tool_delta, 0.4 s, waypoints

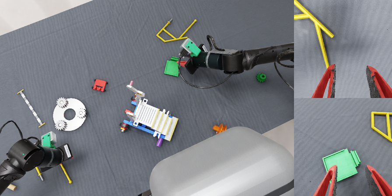R 145 822 357, -56 73 40, 59 1 81, 36. L -297 835 -29, 10 99 -7, 89 -6 45, 35. Camera 923, 0 97 23, 100 0 0

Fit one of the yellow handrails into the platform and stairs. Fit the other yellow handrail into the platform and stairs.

R531593579491479505501 L517447525507480484499
